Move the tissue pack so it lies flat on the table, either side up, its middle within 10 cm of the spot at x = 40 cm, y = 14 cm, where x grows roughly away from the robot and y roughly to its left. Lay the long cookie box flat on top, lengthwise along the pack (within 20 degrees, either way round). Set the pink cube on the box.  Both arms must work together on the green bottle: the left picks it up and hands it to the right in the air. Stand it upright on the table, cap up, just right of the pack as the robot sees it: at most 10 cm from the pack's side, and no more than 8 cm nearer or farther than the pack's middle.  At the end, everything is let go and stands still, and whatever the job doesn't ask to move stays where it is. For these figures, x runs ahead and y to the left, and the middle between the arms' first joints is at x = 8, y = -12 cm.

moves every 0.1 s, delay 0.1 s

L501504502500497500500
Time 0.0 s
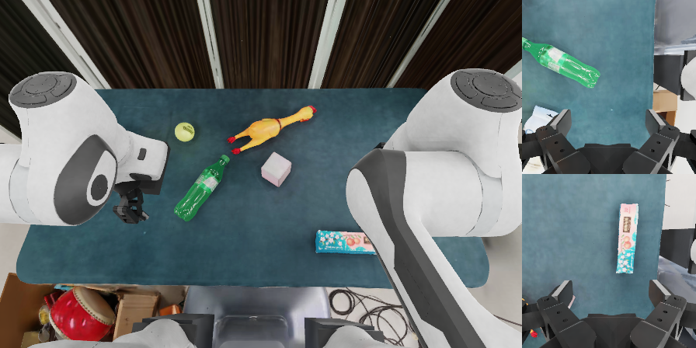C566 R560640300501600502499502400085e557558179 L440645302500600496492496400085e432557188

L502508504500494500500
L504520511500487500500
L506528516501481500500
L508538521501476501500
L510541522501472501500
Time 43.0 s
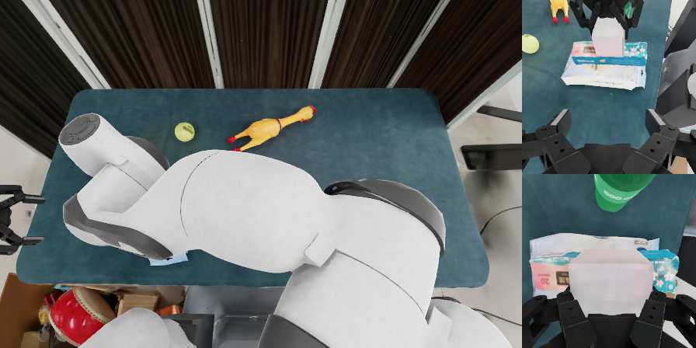C566 R430677306501600492516492402059e523567252 L379654293559579516527500404085e428550220

R499504501
hold
hold
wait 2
R500501501500500500526
R500500501500500500526
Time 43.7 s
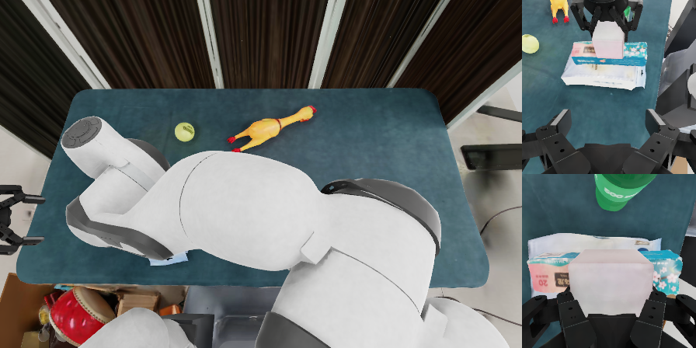C566 R430679306501600492516492402059e522568253 L379654293559579516527500404085e428550220

R500500500500500500526
R500500500500499500519
R500494500500499500510
R500488501
R500472502
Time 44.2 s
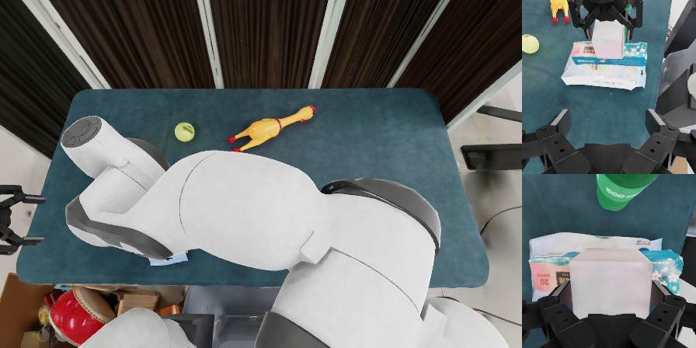C566 R430678306501600492517492402085e523567252 L379654293559579516527500404085e428550220

R500461502
R500449502
R501445502
R500449502
R500456502
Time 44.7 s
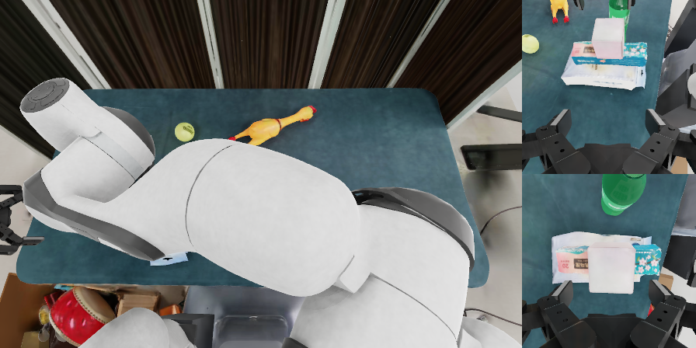C566 R429655308501600493517493402085e526564248 L379654293559579516527500404085e428550220

R500473501
R500483500
R501494499
R500498498
hold
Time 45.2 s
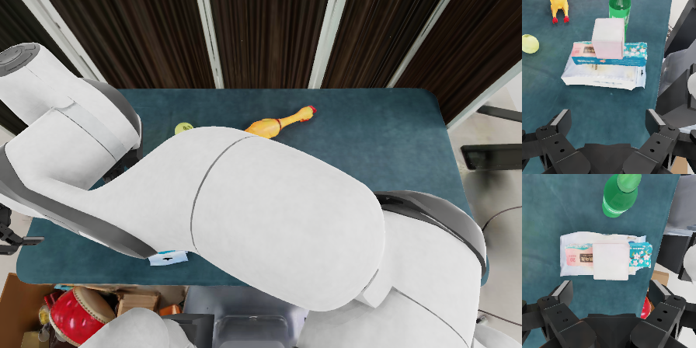C566 R429644309502600493517493402085e527563247 L379654293559579516527500404085e428550220

hold
hold
hold
hold
hold
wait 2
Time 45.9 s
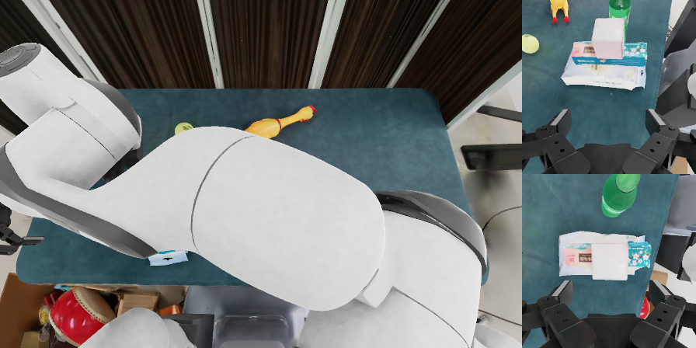C566 R429644309501600492517492402085e527563247 L379654293559579516527500404085e428550220

hold
hold
hold
hold
hold
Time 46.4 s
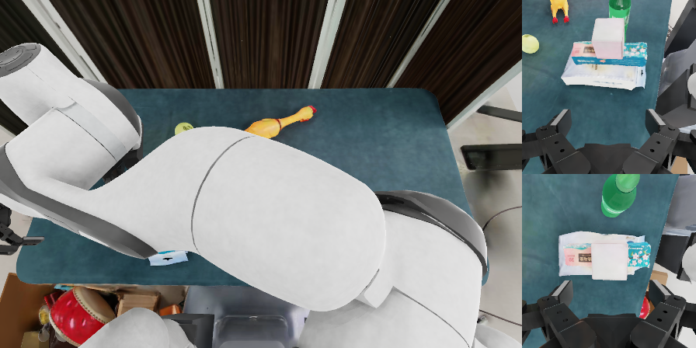C566 R429644309501600492517492402085e527562247 L379654293559579516527500404085e428550220

hold
hold
hold
hold
hold
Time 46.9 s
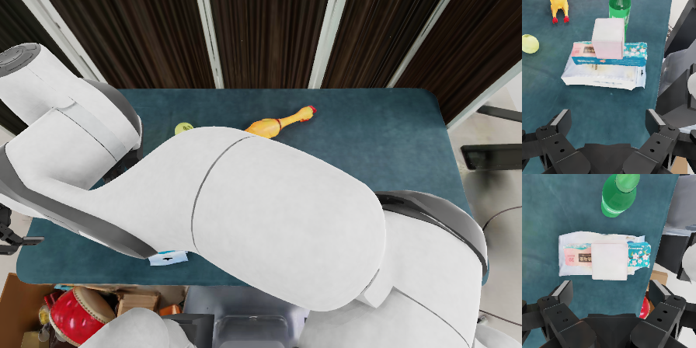C566 R429644309501600492517492402085e527562247 L379654293559579516527500404085e428550220

done
